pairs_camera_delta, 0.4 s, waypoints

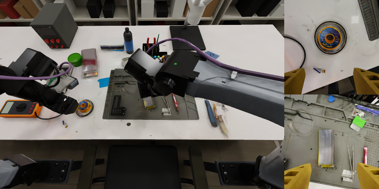R 44 -29 468, -3 -3 100, 97 -23 2, 61. L -299 37 464, 8 32 94, 91 37 -20, 63. Camera 542, -1 -46 -89

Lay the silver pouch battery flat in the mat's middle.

R: position x=-2 y=-14 z=-30 rotation rx=+2.3 ry=-3.3 rz=+1.5 grip=+1 | L: position x=+0 y=+0 z=+0
